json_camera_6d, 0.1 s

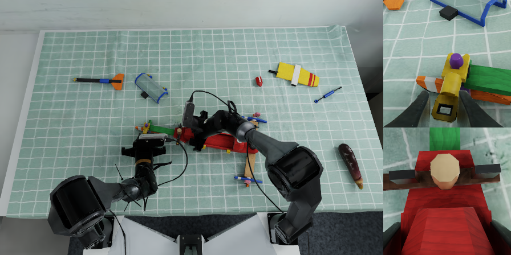R -4 28 934, -48 23 85, 18 -92 35, 58. L -169 34 914, -14 -62 77, 98 -1 17, 19. Camera 928, 0 -36 -93
{"right": {"position": [-0.004, 0.028, 0.934], "rotation": [-0.857, -0.323, -0.402, 0.183, -0.919, 0.349], "gripper": 0.058}, "left": {"position": [-0.169, 0.034, 0.914], "rotation": [0.099, -0.786, -0.610, 0.985, -0.010, 0.173], "gripper": 0.019}}

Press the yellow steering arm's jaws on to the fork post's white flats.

{"right": {"position": [-0.005, 0.030, 0.933], "rotation": [-0.861, -0.306, -0.406, 0.162, -0.922, 0.351], "gripper": 0.045}, "left": {"position": [-0.168, 0.027, 0.916], "rotation": [0.111, -0.786, -0.608, 0.983, -0.005, 0.186], "gripper": 0.013}}
